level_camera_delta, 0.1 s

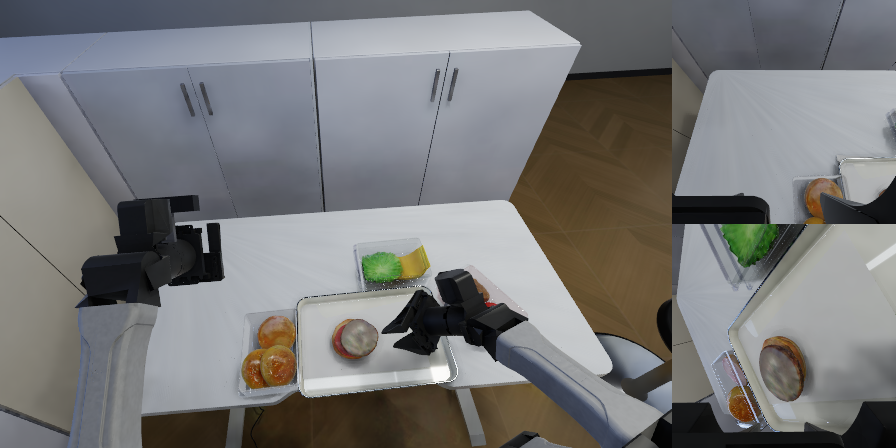R 105 713 325, -61 71 34, 60 70 -39, 42. L -274 529 380, -5 68 73, 100 -1 8, 74. Camera 824, -2 73 69, 100 3 0

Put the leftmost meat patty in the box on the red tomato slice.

R499492501502498500501 L500500500500500500500
